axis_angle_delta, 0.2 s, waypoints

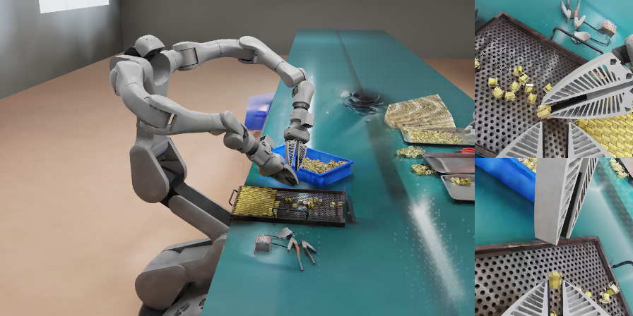R 568 33 81, 53 52 -67, 83 -15 53, 11. L 552 89 125, 7 -67 -74, -80 -48 36, 23. Camera 949 -1673 815, -32 88 -34, 94 34 0

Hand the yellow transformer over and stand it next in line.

right position: -1.6 -1.4 -0.9; rotation: 0.70 -0.14 -0.70 17.9; gripper: 0.5
left position: 0.8 -2.7 -0.5; rotation: -0.22 0.76 0.61 8.4; gripper: 2.3
